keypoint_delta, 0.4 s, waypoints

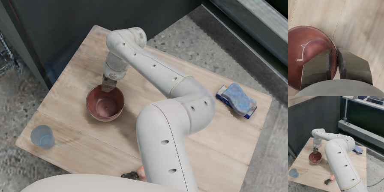R -146 1220 610, -33 94 -13, 10 17 98, 7. Camera 1272, 0 90 43, 100 0 0

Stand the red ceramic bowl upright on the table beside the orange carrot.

R501479500500500506499498493
